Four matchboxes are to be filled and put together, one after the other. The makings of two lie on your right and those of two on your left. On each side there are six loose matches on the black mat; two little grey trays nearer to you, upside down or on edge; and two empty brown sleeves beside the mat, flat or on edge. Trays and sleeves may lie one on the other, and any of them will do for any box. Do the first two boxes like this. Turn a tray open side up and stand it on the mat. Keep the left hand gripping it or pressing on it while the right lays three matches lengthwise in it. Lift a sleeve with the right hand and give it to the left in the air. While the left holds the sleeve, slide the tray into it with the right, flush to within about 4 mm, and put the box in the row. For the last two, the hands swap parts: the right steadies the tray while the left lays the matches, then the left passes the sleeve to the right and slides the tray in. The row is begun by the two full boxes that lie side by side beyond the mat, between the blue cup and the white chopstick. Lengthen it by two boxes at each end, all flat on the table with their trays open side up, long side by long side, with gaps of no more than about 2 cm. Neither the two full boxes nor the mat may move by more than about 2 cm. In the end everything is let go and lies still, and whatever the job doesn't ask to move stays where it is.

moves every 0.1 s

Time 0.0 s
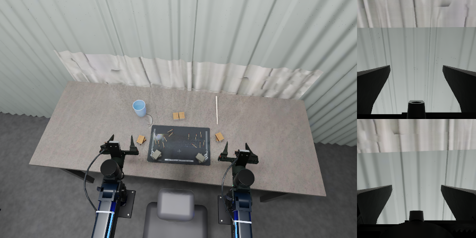C561 R565715336508507599400497508085 L434712343503508600400499503084

R497504501498499499493 L503502501499500498493
R495508501496497498493 L506503503498501495493
R490517502492495495486 L513506507497501489486
R484525504489492493486 L518508509496500485486
R480531504487489492486 L521508510496500482486
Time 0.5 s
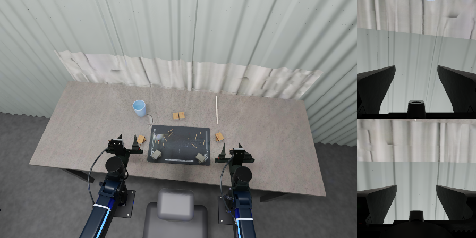C561 R561721337501516599400501501068 L439716345507514599401510506067

R480531504488489492486 L521508511496499480490
R478531505489487492486 L522508512495500479494
R478530505490487492486 L522507512496500478500
R478529505491486493488 L524505513496500478500
R478529505491486493492 L525503513496500478500
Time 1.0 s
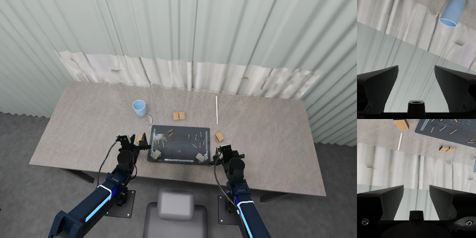C561 R551739339484543589403511477042 L452723350516524596409542504057

R478529505491485494500 L525504513496500478500
R478528506492484494500 L524506513496500478500
R477526507492484495500 L525506513496500478500
R476524508492484495500 L526505513496501478500
R485514506496490497500 L517501509498501485500
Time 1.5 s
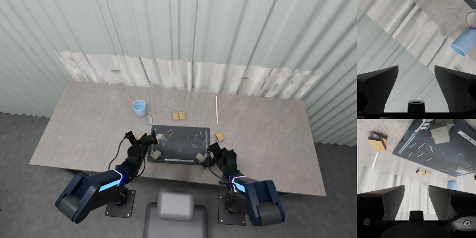C561 R541754340470560574412513454041 L463728355525528593426568499057

R486517505495489497500 L517502508498501485500
R482524505493487497500 L522506510496502483500
R485519502494489498500 L517505508497502487500
R486519502494489498500 L517504508497501486500
R483526503492486498500 L521507509496501484500
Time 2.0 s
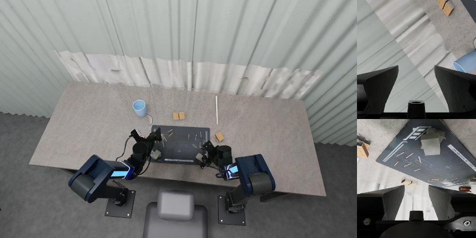C561 R535764342461570561422510438041 L472731359532528590442582495057

R486521501493489498500 L516506507497501488500
R486522499493489499500 L517505507497501486500
R485530500491486498500 L521507509495501483500
R489524498492489499500 L517506506496502487500
R491521497494491500500 L517506507496502487500
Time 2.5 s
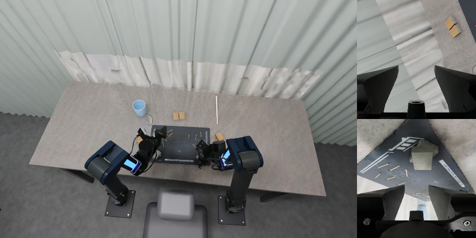C561 R530774344455577546433505426041 L479735362540527588459591490057

R491525496493491500500 L521509509495502484500
R493521496494493500500 L525511510494502482500
R496512496497495500500 L522510508495502483500
R498507496498497501500 L517507506496501486500
R498504496 L513506505496501489500
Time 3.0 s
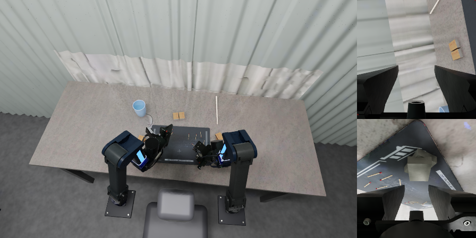C561 R528781344452579538439501421041 L490739366549524584483597483057

R499502497 L512505504497501491500
R499502498 L510506503497501492500
R499502498 L508506502498501493500
R500502497 L507505502498501494500
R500501498 L505504501498501497500
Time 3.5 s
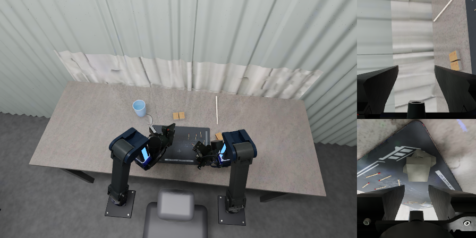C561 R527781344451579537440500420041 L494740368552521583494598479057

L506504501498501497500
L506507501498501496500
L506507500498501496500
L503504500
L502503499
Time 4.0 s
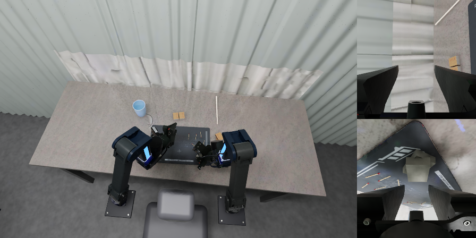C561 R527782343451579537440500420041 L496741369553519582499597478057

L500504499
L500504499
L500504499
L500504499
L500503499
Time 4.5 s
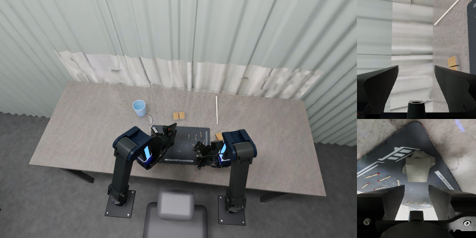C561 R527782343451579537440500420041 L496742369554520582499597477057

hold
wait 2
R500502499500500500495 L503501503
R500505499501500500495 L506502506
R500508500501500500495 L510503511
R500509501502501500495 L512505513
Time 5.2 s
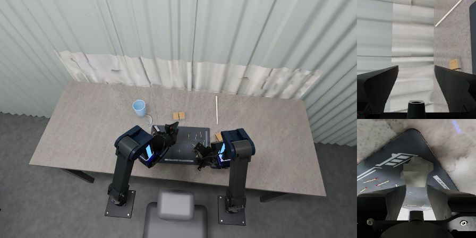C561 R527784342451579536440499420035 L499742371554519582499598478057

R500507502502501500495 L510505512
R500505501501501499495 L508505509
R501503500500501499495 L504504505
R501503500500501499495 L501503502
R501503500500501499495 L499503501
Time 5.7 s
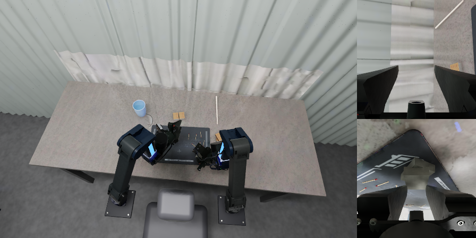C561 R527785343450578538440501420031 L502743374555519581499597478057

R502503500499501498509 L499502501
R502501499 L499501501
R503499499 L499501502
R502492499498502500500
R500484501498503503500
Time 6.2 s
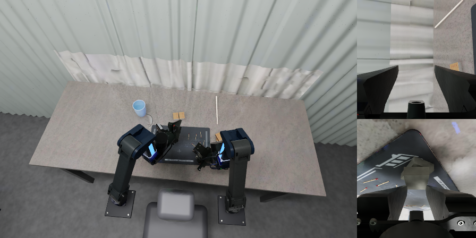C561 R527784343451579537439500421031 L502743374554520582499597477057

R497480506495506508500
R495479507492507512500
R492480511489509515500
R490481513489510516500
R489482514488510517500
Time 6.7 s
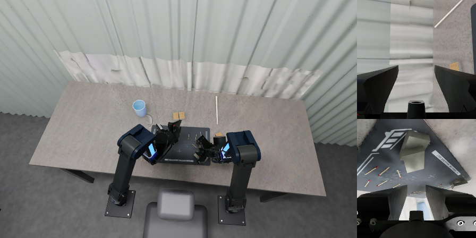C561 R525775347441573535432478430031 L502743374554520582499597477057

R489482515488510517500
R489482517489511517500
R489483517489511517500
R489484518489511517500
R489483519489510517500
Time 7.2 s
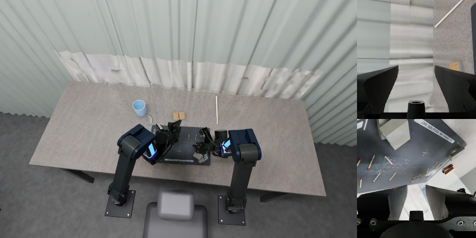C561 R521769354430563534430452447031 L502743374554520582499597477057

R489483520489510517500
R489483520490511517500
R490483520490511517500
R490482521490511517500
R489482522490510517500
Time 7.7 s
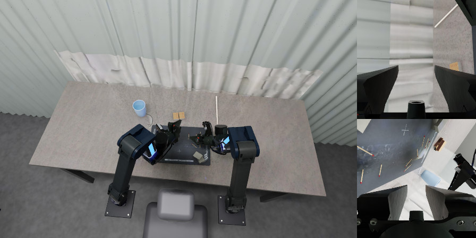C561 R516762363421548537441425471031 L502743374554520582499597477057

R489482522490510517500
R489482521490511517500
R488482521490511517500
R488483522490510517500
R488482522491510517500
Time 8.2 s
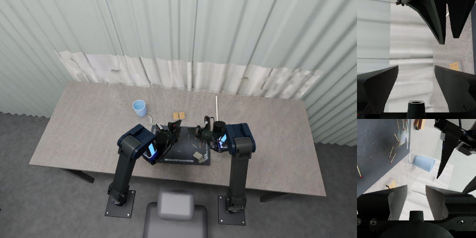C561 R512756372417534544460409494031 L502743374554520582499597477057

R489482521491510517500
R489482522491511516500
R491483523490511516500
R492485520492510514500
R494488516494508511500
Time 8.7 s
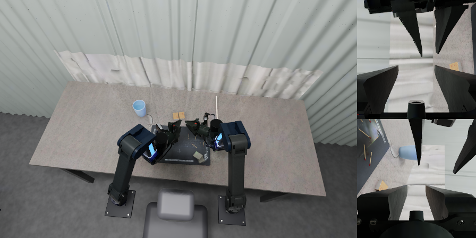C561 R507750380417522552483402513031 L502744374554520582499597477057

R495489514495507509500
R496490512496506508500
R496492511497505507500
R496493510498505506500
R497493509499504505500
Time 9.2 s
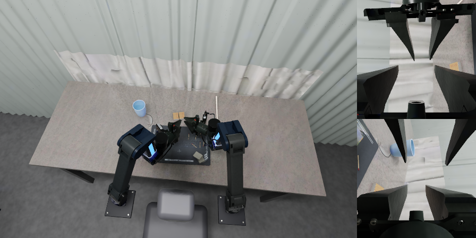C561 R506748384419517556495402521031 L502744374554520582499597477057

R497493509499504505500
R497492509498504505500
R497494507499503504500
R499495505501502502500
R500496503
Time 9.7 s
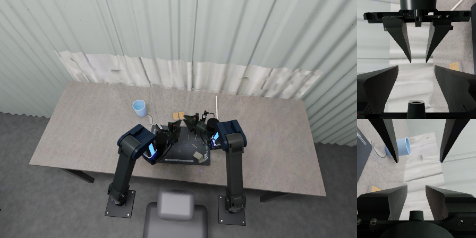C561 R505747386420515559501403525031 L502744374554520582499597477057

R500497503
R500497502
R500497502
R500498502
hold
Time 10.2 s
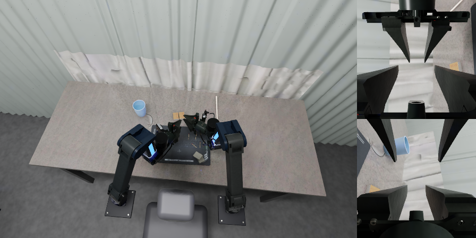C561 R505746387421514559501403523031 L502744374554520582499597477057

hold
hold
hold
R501501498498502500521
R503503495496503500521
R506506488491506500512
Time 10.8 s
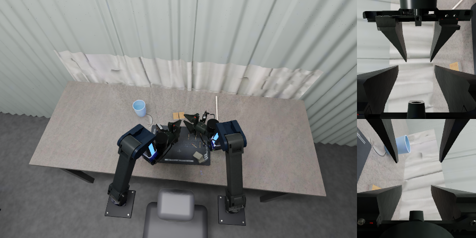C561 R505747386422515561501403525050 L502744374554520582499597477057

R510508485487509500500
R511511482484511500500
R513513481483512499500
R513514480482513499500
R513513481482513500500
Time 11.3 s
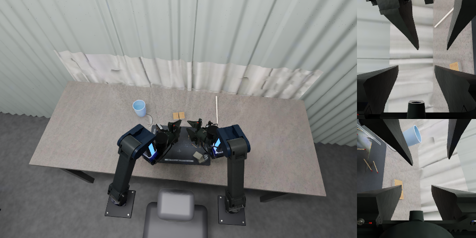C561 R510751377433530568507411546051 L502744374554520582499597477057

R513514480482513500500
R514515479481513500500
R514516479481513499500
R514516479481513499500
R514516478481513499500
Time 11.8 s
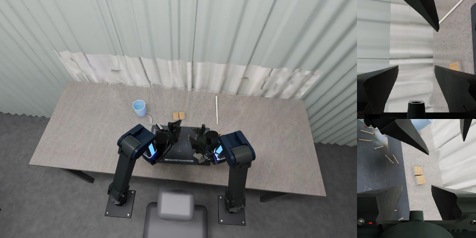C561 R516757367448550569520429567051 L502744374554520582499597477057

R515517478481513500500
R515518477481513500500
R514518477481513499500
R514517477481513499500
R515518476481513499500
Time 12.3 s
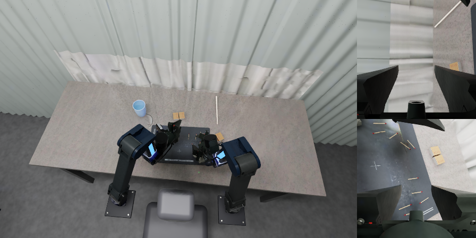C561 R521763357460568561534449579051 L502744374554520582499597477057

R515519476480513499500
R514519476480513499500
R514519476481514499500
R514519477481514499500
R513519479482513499500
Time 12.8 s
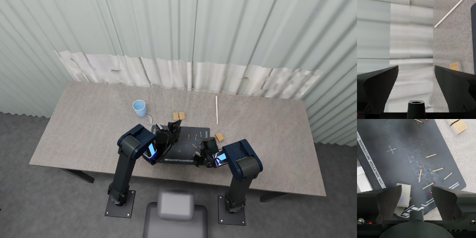C561 R526771348471583547551472582051 L502744374554520582499597477057

R511517483485511499500
R509514485487509499500
R507512489490507499500
R506511492492506499500
R506510493493505499500
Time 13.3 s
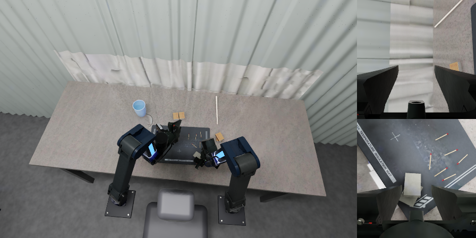C561 R528776343475589537559484579051 L502744374554520582499597477057

R506509494494504499500
R505508494495504499500
R504508494495503499500
R503508496496502499500
R503505496497501499500
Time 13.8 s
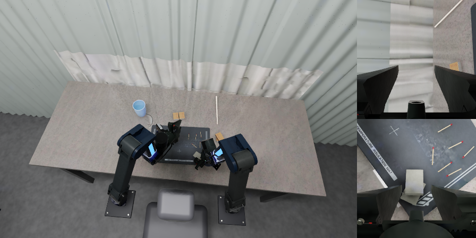C561 R529780342476591533562488578051 L502744374554520582499597477057

R503502496
R503501497
R503501497
R503501497
R502501497
R501500498
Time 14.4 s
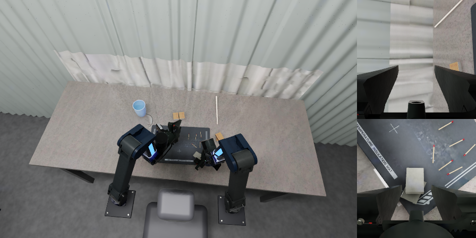C561 R529780342477592532562488578051 L502744374554520582499597477057

hold
hold
hold
R501503499500501500495 L499500500498503499500
R501505499500501500495 L499501501497505498500
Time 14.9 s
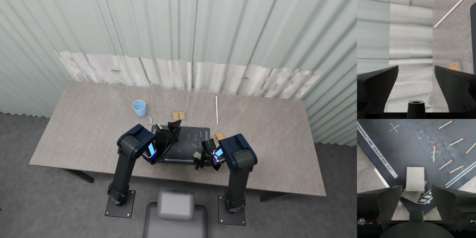C561 R529781341477592532562489577049 L502744375554520581499597477057

R501509500500501500494 L499502502494510496500
R500512501501500500494 L499502503492514495500
R500511501501500500494 L499502503491518494500
R500507502501500500494 L499503503490519493500
R500503502501500500494 L500503502489520493500
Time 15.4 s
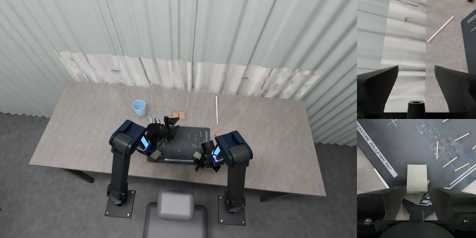C561 R530785341477592531563489577039 L499744378571524566500594466057

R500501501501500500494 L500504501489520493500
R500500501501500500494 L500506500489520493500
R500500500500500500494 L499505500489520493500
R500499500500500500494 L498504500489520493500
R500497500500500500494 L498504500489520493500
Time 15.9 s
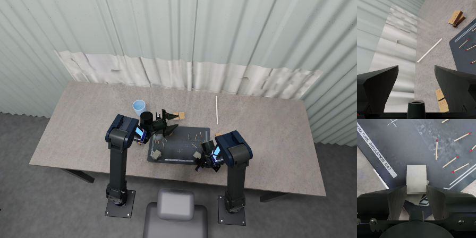C561 R530785341477592532563489577032 L498746381590524535497586450057

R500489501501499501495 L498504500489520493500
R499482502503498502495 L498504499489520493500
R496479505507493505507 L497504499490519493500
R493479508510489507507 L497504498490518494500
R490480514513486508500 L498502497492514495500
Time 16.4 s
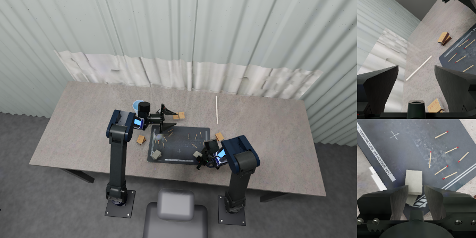C561 R529777344470587539558485580027 L496748383598518506489578439057

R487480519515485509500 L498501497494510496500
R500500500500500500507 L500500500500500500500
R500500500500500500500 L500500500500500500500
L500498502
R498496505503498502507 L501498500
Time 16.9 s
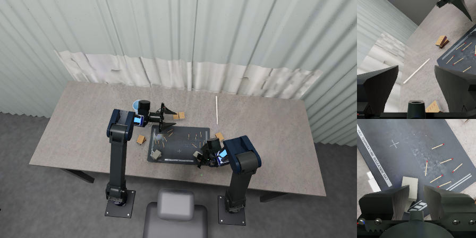C561 R528775346465584542555482582024 L496748384598518503488577437057

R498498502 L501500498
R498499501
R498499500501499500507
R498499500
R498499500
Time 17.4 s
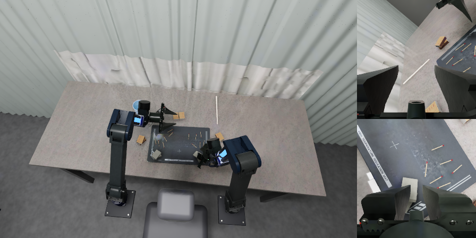C561 R528775346464583542554482582020 L496748384599517502488576437057

R499499501500499500507
hold
hold
R500500500500500500507
hold
